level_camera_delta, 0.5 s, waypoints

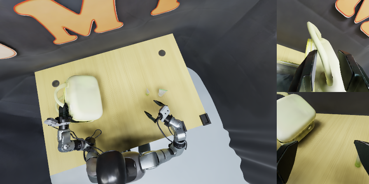R 67 787 88, -77 21 60, 64 24 73, 82. L -416 750 94, -8 -10 99, 86 -51 1, 30. Camera 1057, 0 98 22, 100 0 0

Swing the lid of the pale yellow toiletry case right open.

R404497567471496548500 L625471531490523550505
